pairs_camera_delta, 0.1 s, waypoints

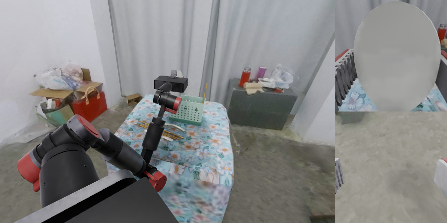R 670 639 339, 56 37 74, 59 44 -68, 70. L 52 -182 852, 31 -43 85, 95 16 -26, 55. Base. Head 53 31. Camera 550, 1 -86 -51

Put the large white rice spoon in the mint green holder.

R: position x=+0 y=+0 z=+0 rotation rx=+0.0 ry=-0.1 rz=-0.1 | L: position x=+0 y=+5 z=+3 rotation rx=-0.5 ry=+0.0 rz=+0.1 grip=-41 | base forward=+0 left=+0 turn_left=+0.0 | head pan=-0.3 tilt=+0.0
